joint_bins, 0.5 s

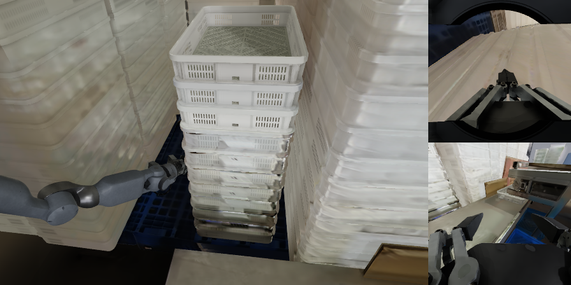R joints -105 60 54 118 31 -6 -20, 416 -341 308, 93 25 -28, 26 -96 2, 98. L joints 38 -67 -51 -37 -102 -14 1, 582 729 100, 64 68 -36, 29 22 93, 0. Camera 514 -258 997, 13 76 -63, 98 -20 -4

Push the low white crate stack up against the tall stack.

128 128 128 128 128 128 128 255 123 128 131 115 131 121 87 1
